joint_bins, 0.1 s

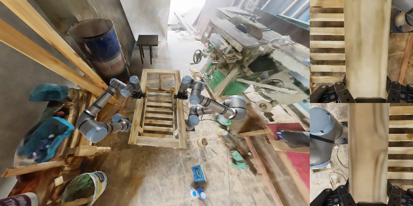R joints -19 -57 -108 -107 92 -108, 193 -273 538, -6 -2 -100, 4 100 -2, 70. L joints -122 -67 -105 -96 89 -210, 206 171 534, 2 -3 -100, 4 100 -3, 73. Camera -329 -19 1390, 49 2 -87, 3 -100 -1

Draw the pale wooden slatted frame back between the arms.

129 129 128 128 128 129 156 128 129 128 128 128 128 166
